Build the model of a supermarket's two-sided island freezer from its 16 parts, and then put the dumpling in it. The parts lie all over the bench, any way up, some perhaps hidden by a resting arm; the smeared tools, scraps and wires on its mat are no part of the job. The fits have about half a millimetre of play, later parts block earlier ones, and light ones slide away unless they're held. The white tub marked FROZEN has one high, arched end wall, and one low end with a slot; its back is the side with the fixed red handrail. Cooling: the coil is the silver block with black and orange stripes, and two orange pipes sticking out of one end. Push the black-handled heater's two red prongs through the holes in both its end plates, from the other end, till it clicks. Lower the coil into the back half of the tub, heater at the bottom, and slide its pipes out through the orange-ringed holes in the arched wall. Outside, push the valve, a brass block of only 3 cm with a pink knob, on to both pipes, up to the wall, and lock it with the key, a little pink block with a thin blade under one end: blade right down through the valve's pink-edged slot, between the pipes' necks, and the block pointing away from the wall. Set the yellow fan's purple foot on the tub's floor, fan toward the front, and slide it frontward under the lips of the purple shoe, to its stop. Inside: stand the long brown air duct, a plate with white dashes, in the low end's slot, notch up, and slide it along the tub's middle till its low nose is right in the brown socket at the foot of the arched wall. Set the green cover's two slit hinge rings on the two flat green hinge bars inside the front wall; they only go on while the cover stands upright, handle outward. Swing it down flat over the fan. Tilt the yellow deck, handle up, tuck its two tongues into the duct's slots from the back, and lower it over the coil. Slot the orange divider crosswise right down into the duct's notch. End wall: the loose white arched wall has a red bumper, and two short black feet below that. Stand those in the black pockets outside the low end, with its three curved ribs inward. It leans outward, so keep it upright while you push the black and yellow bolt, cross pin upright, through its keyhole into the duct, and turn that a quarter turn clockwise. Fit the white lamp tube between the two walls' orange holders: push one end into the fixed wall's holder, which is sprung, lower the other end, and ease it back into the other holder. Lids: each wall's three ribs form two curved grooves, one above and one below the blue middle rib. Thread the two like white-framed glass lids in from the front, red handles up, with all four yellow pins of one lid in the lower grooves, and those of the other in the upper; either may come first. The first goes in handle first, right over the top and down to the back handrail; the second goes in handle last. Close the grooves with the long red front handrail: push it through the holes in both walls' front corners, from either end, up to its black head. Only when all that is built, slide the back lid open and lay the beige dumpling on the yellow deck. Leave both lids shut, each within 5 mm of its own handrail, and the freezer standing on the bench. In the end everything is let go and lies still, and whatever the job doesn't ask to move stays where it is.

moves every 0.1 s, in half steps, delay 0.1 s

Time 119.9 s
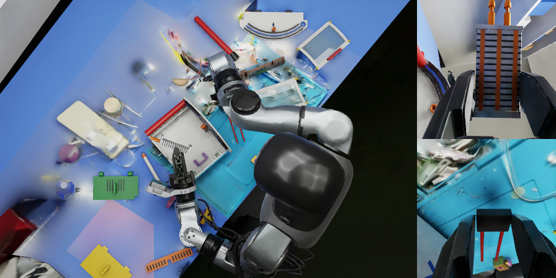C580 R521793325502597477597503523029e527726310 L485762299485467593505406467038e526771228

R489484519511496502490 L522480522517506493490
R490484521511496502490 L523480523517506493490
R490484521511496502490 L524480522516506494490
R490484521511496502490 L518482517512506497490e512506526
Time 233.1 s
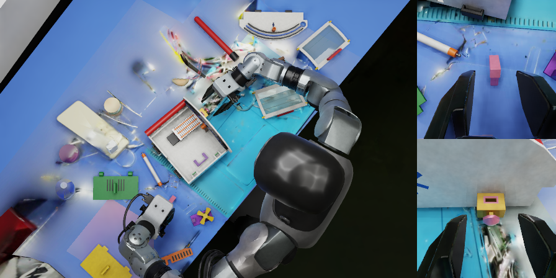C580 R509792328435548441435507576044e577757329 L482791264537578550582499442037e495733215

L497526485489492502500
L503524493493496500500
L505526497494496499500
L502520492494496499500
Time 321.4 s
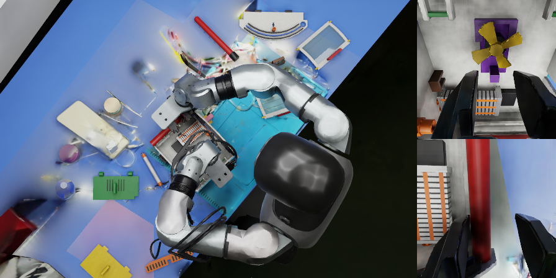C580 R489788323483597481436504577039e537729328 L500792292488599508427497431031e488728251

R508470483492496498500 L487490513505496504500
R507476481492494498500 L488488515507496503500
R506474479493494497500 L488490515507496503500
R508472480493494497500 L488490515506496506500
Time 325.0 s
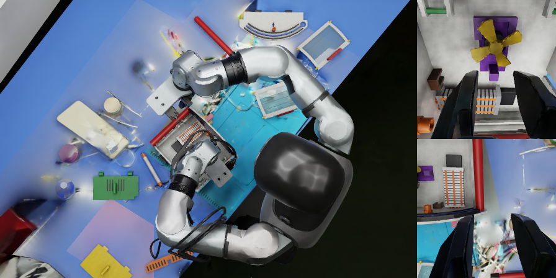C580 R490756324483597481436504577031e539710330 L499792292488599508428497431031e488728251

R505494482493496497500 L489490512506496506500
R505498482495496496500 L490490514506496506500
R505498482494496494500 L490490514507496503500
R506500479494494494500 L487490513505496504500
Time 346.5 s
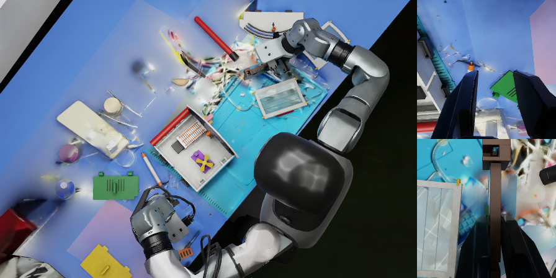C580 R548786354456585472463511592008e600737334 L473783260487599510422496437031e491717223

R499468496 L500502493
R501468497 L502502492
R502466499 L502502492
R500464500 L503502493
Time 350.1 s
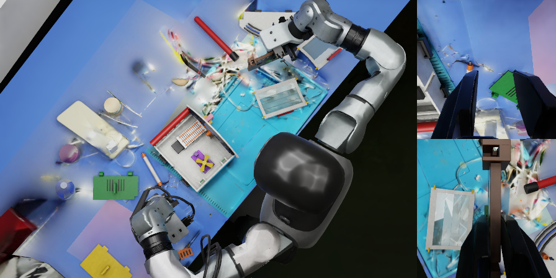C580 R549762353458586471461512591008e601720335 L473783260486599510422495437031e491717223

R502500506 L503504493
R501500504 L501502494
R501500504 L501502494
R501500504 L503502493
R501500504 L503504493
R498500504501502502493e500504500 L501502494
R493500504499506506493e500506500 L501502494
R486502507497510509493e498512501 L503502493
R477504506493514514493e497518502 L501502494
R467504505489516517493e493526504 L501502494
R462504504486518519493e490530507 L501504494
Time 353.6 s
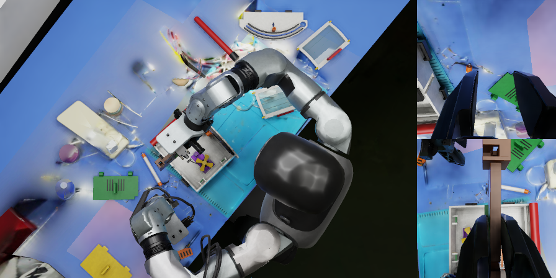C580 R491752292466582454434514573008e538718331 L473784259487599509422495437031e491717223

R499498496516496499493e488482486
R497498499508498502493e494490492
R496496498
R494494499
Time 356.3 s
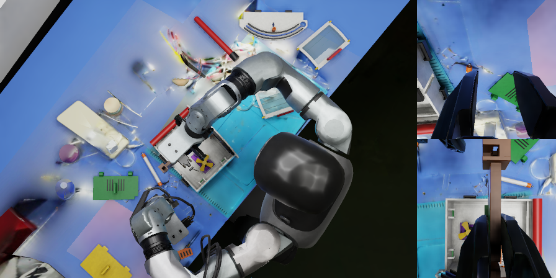C580 R492757291469586459432510572008e537718329 L473784259487599509422495437031e491717223

R499532498
R499530496
R499532498
R497530499
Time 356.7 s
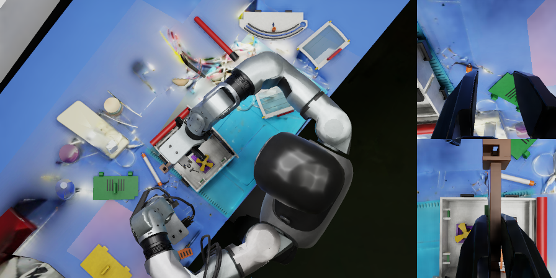C580 R492763291469586459432510573008e538720330 L473784259487599509422495437031e491717223

R496526501
R496524501
R497520499
R497518499
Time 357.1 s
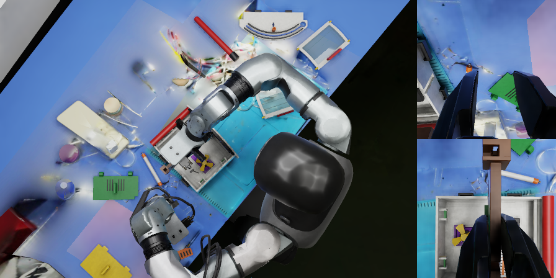C580 R492768291469586459432510573008e538722330 L473784259487599509422495437031e491717223

R497516499
R496516498
R497516499
R497514499
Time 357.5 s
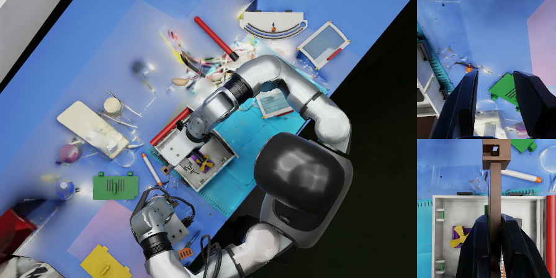C580 R492771291469586459432510572008e538724330 L473784259487599509422495437031e491717223

R497514499
R497512499
R497512499
R497510502
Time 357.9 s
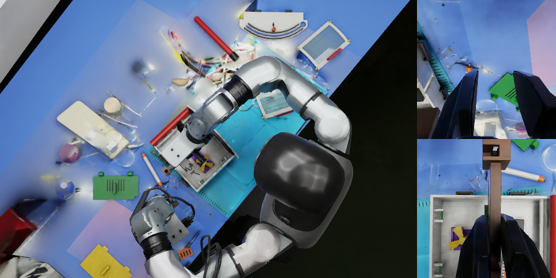C580 R492773291469586459432510572008e538725330 L473784259487599509422495437031e491717223

R497510499
R497510499
R497510499
R497510499
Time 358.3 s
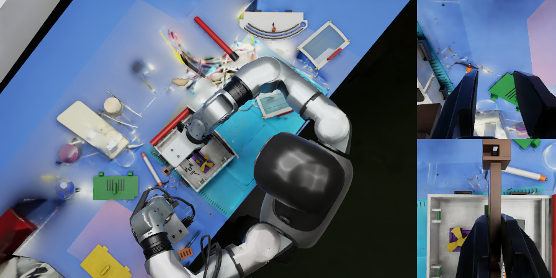C580 R492774291468586459432509573008e538726330 L473784259487599509422495437031e491717223

R497510499
R497512499
R497510499
R499510498
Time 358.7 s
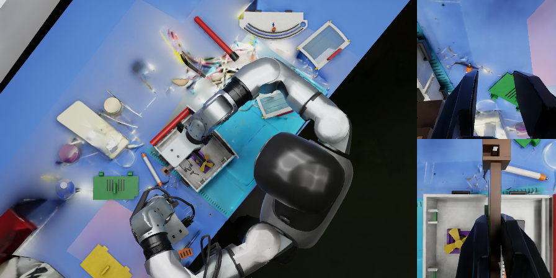C580 R491776291468586460432509573008e538727330 L473784259487599509422495437031e491717223

R499506498
R499504498
hold
hold
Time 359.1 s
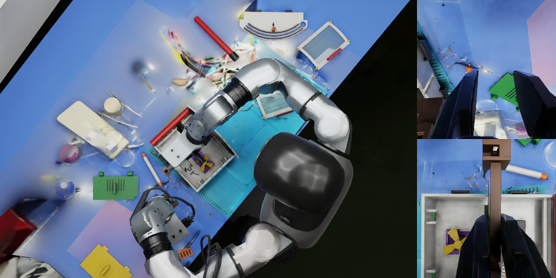C580 R491777291468586460432509573008e538728330 L473784259487599509422495437031e491717223

hold
R500504500
R501506502500498500493
R501508502500496500493
R502508503
R502508506502496499493
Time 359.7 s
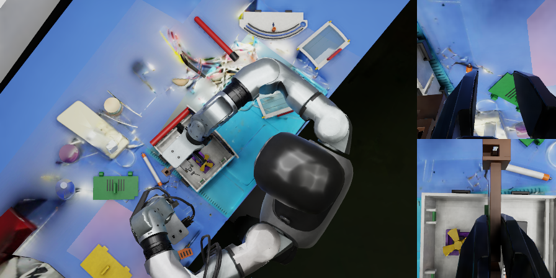C580 R492778291469586459431509572008e539728330 L473784259487599509422495437031e491717223

R502508506
R500508507503496501493
R498506504
R501506504
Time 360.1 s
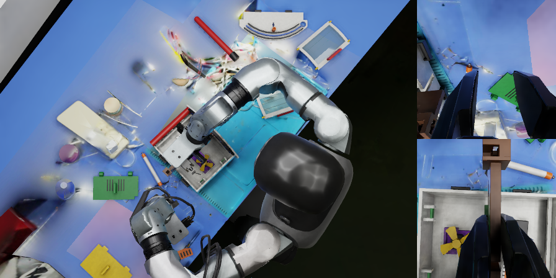C580 R492779292470586459429509570008e539728330 L473784259487599509422495437031e491717223

R499502503
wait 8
R501504502
R500506500
R500506500
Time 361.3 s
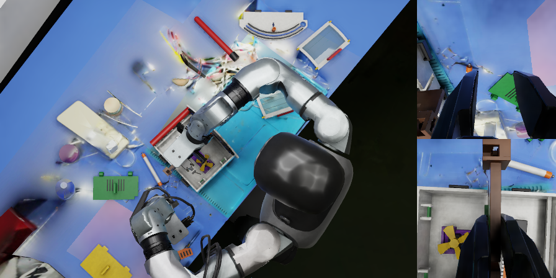C580 R492780292470586459429508570008e539729330 L473784259487599509422495437031e491717223

R500508500
R501510497
R501508497
R500508500
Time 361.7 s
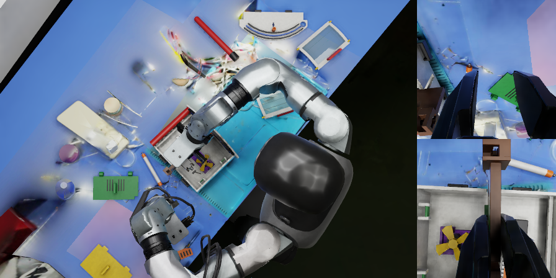C580 R492781292470586459429508570008e539729330 L473784259487599509422495437031e491717223

R501508497
R501508497
R501506497
hold
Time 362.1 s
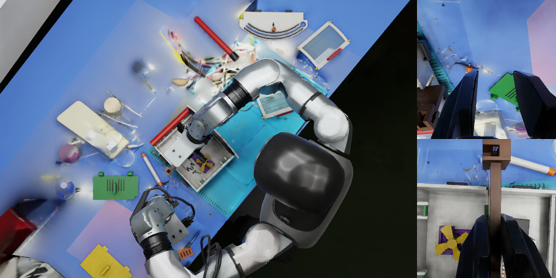C580 R492782293470586459429508570008e539730330 L473784259487599509422495437031e491717223

hold
hold
hold
hold
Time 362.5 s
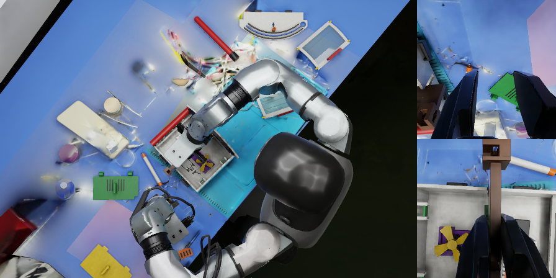C580 R492783292470586459429508570008e539730330 L473784259487599509422495437031e491717223

hold
R501506502
R502512503
R502514503
R502514503
R502512503
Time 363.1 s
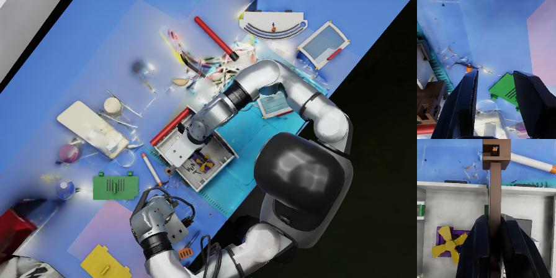C580 R492784293470586459429508570008e539731330 L473784259487599509422495437031e491717223

R502512503
R502510503
R501508502
R501508502
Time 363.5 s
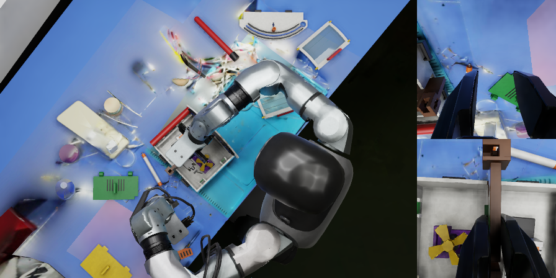C580 R493787293470586459429508570008e540732330 L473784259487599509422495437031e491717223

R502508503
R502508503
R501508502
R501506502
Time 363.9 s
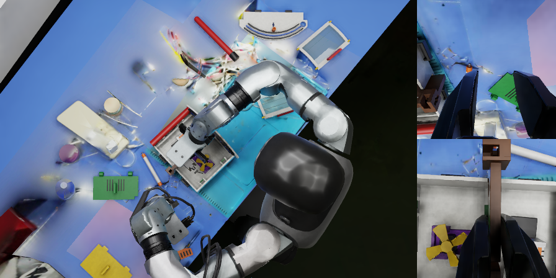C580 R493788293469586459429508570008e540733330 L473784259487599509422495437031e491717223

R502504503498502501493
R505504504
R508502504498504501493
R508502504
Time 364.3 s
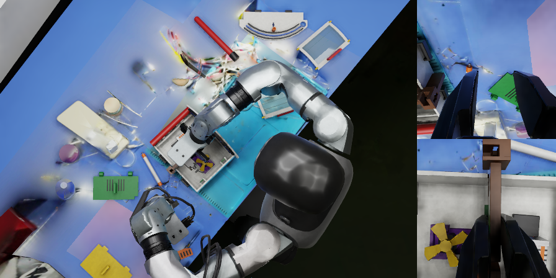C580 R493789294469586459429508570008e541734331 L473784259487599509422495437031e491717223

R511504505499506498493
R509504506501506497493
R509504506501506497493
R509504506
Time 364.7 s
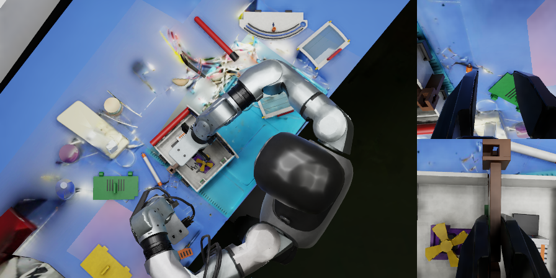C580 R494789294467585459430507571008e542734331 L473784259487599509422495437031e491717223

R506504506
R506504506
R506504506
R506504506
R506504506
R506504506
R506504506
R506504506
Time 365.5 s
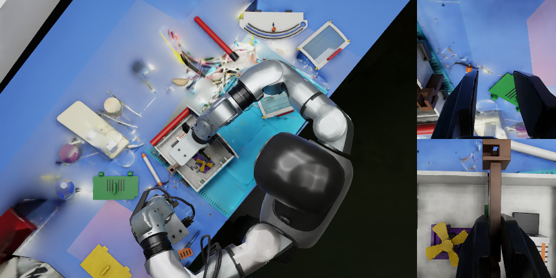C580 R494789294466585459431507572008e542735332 L473784259487599509422495437031e491717223

R505504504
R504504502
R504504502
R504504502
R504504502
R504504502
R502504503
R502502503
R502502503
R504502502
R501502502
R504502502
R505502504
R506502506
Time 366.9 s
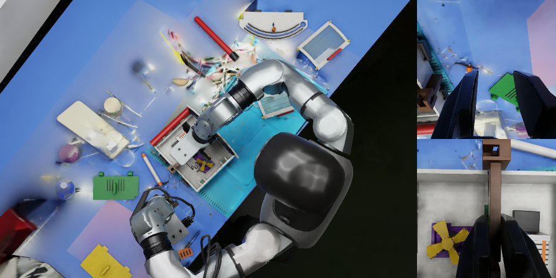C580 R494789294467585460432508573008e543735332 L473784259487599509422495437031e491717223

R509502506
R506502506
R506504506501500497493
R509504506
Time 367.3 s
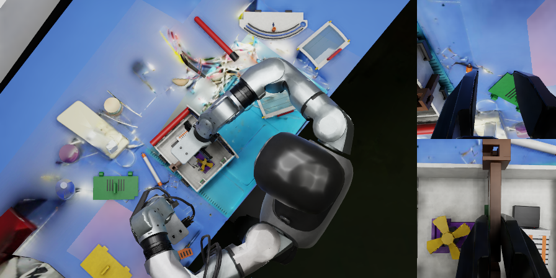C580 R495789295467585460432508573008e543734333 L473784259487599509422495437031e491717223

R507504507
R505504504
R504502502
R504502502
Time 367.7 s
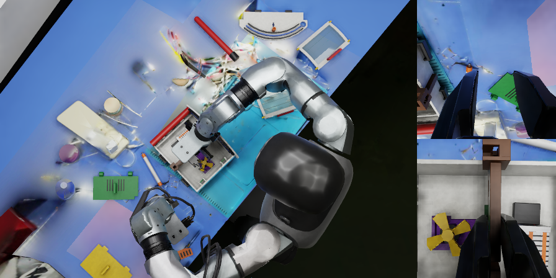C580 R496789296467585460432508573008e544734333 L473784259487599509422495437031e491717223

R504502502
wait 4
R504502502
R505502504
R506502506
R506500506
R505500504
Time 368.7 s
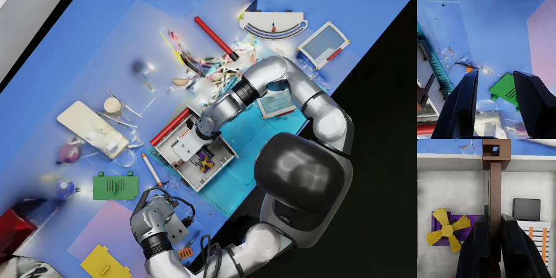C580 R497789297467586460432508573008e545734334 L473784259487599509422495437031e491717223

hold
hold
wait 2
R501500502500500500523 L499488503502498496500
R501500502500500500523 L498478504506496494500
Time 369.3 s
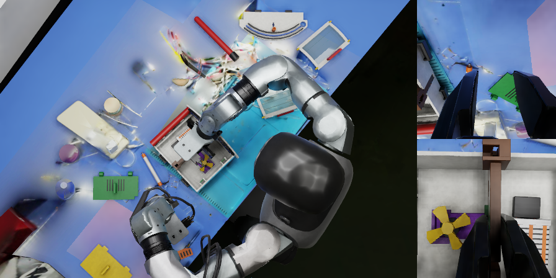C580 R498790297468586460432508573011e545734334 L473783259487599509422495437031e491717223

R495496496498500501516 L498468508508496490500
R494496494 L497466509509494489500
R494496494 L497464509508494490500
R494494494 L499464510509494489500
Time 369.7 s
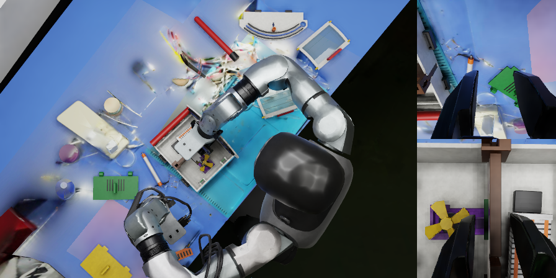C580 R498790298468586461432508573029e545734334 L472780260490599511424500435031e491716223

R495494496 L501474509506498491500
R499486498 L499474510512494485500
R503476501 L498470511516490480500
R504472502 L494468513518488481500
